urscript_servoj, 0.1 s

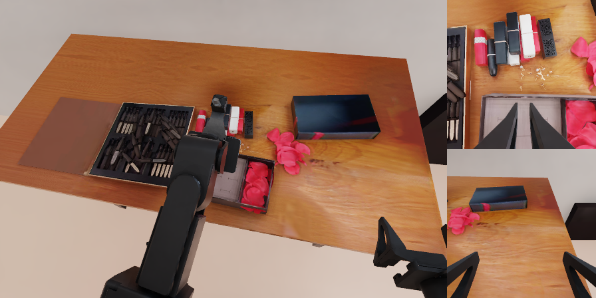R joints 5 4 -2 -106 -5 1 32, 440 -222 113, 93 2 -36, 1 -100 -1, 99. L joints 28 2 -9 75 1 4 -71, 568 142 89, 54 -3 -84, -8 -100 -2, 14. Camera 326 63 557, 45 13 -88, 15 -99 -7
servoj([0.0878, 0.0756, -0.0288, -1.8414, -0.0888, 0.0157, 0.5566]) # right
rq_move(2) # right
servoj([0.4929, 0.0262, -0.1593, 1.3149, 0.0173, 0.0676, -1.2440]) # left
rq_move(220) # left

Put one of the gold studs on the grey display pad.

servoj([0.6145, 0.0738, -0.1696, 1.1099, 0.0279, 0.0647, -1.2706]) # left
rq_move(217) # left
